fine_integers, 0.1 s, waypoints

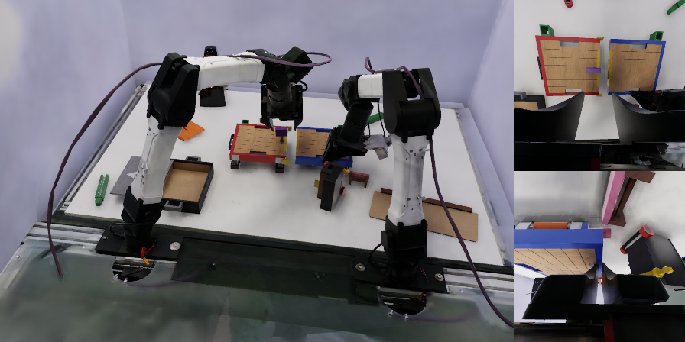R 338 -132 60, -1 18 -98, -100 -4 0, 6. L 363 0 148, 59 -5 -80, 6 -99 10, 58. Camera -714 -79 863, 77 11 -63, 14 -99 0
33814,-13238,6005,-21790,20857,1975,593,36274,3,14837,29107,1312,9525,5760

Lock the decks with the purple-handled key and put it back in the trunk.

33840,-13317,6148,-21740,20821,2064,0,38248,409,13118,29450,1107,10470,5750
